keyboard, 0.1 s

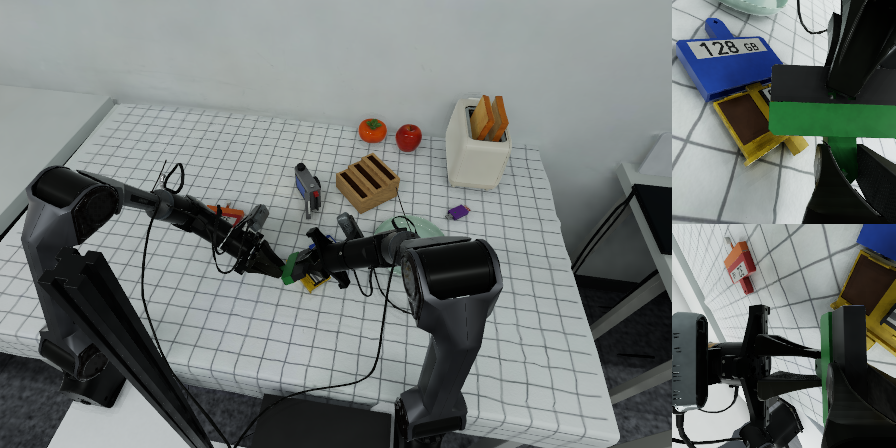R -64 693 442, -77 60 22, 48 77 -42, 14. L -123 711 439, 81 50 -31, -7 -44 -90, 20. Camera 766, 0 78 62, 100 -1 0

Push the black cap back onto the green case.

R> a2 r1 s2 z22 L> f1 w1 x20
